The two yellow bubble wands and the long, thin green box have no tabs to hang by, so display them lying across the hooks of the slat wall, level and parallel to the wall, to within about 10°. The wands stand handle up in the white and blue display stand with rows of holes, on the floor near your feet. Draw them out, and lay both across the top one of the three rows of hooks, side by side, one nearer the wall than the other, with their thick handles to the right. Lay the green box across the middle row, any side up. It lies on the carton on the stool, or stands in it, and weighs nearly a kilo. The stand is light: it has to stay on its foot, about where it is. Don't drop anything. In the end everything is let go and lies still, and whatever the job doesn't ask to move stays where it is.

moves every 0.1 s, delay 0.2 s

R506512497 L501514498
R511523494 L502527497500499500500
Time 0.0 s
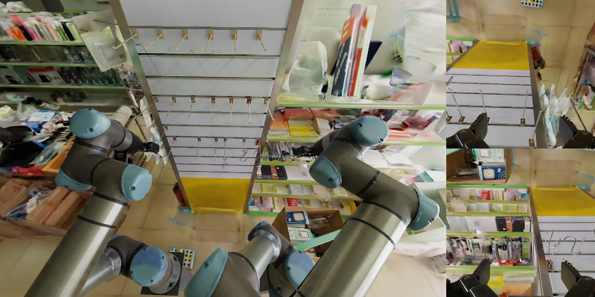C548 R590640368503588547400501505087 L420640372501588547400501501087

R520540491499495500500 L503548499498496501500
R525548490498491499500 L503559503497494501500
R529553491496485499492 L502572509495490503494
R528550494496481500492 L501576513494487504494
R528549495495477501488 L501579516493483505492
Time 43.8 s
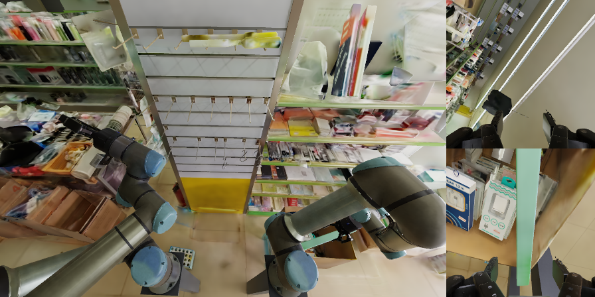C548 R658776327455588487528500404070 L376588362411470535505418443053

R501525498
R501542497501500501500
R501550497
R501554498
R500551498
R500546499
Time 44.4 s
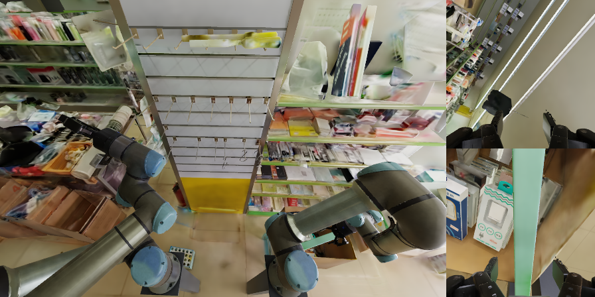C548 R658791326454588488528501404070 L376588362411470535506418443053

R499543499
R500534500
R500526500
R500513500
R499506500
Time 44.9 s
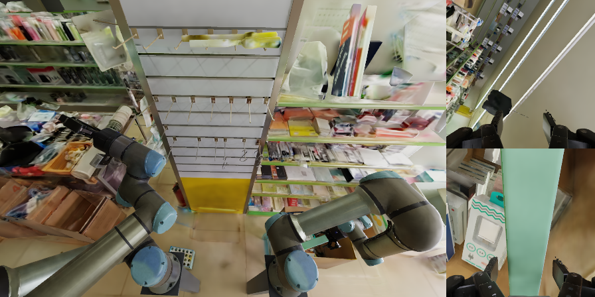C548 R658810326454588488528501404070 L376588362411470535506418443053

hold
hold
R500500500500500500460
R500500500500500500460
R500500500500500500460
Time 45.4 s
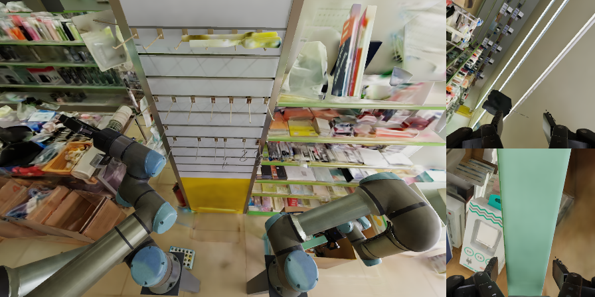C548 R658813326454588488528501404070 L377588362411470535506418443053

R500499500500500500460
R500499499500500500460
R500499499500500500463
R500492500500500500464
R500484500500500500464
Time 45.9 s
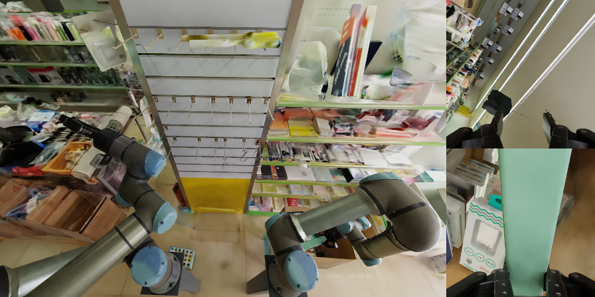C548 R658813326454588488528501404036 L376588362411470535506418443053

R501469500500500500464
R502460500
R502449500
R501444500
R502447500
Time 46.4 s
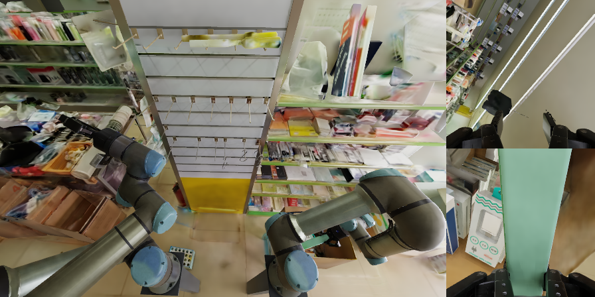C548 R658802326454588488528501404035 L376588362411470535506418443053

R502455500
R502474500
R501488500
hold
hold
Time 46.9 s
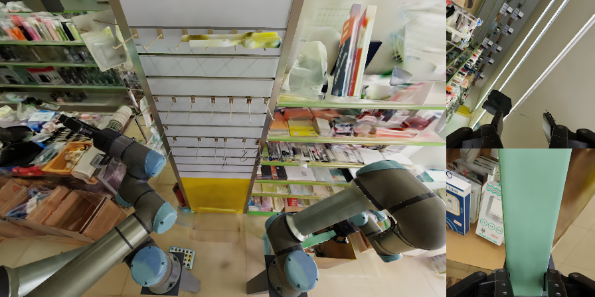C548 R658783326454588488528501404035 L376588362411470535506418443053

hold
R499485502
R497472503
R487457510502500499490
R478453516503501498490
R461452527505501497490
R452456533506502497490
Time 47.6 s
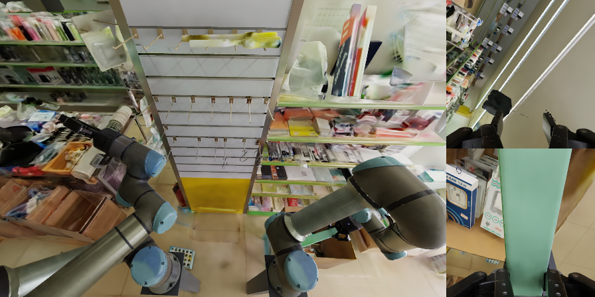C548 R654770329455589490528503404035 L376588362411470535506418443053

R442461538508502496490
R441464539508503496490
R440465539508502495490
R441464538508502496490
R441462536509502495490
